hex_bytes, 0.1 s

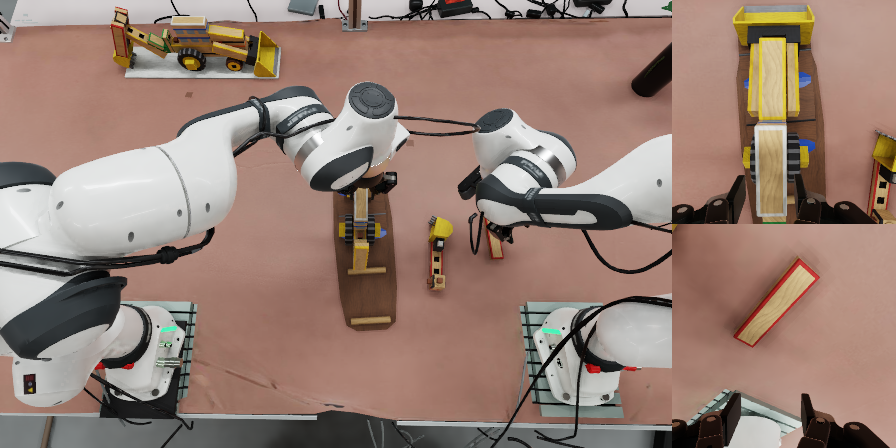R 409 930 284, 41 85 -33, 74 -10 67, 54. L 37 848 350, 0 100 -1, 100 0 -2, 44. Camera 1057, -2 95 31, 100 3 0

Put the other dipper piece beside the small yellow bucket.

82D80B80C8877F58C464F8008008008008008007FC
